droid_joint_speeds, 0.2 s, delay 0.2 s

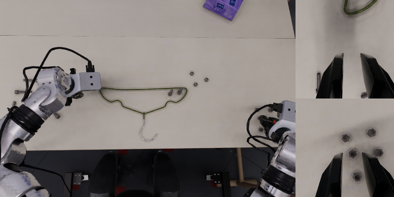R joints -26 -45 -18 15 3 70 39, 325 -364 44, 58 -3 -82, -7 -100 -1, 25. L joints -56 64 -53 7 -5 42 -69, 318 228 54, 15 -12 -98, -95 -31 -10, 22. Camera 151 24 719, 26 -1 -97, 15 -99 5

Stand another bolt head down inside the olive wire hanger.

[0.00, 0.00, 0.00, 0.00, 0.00, 0.00, 0.00, 0.70, -0.09, 0.06, -0.29, 0.31, 0.32, -0.26, -0.12, 0.74]
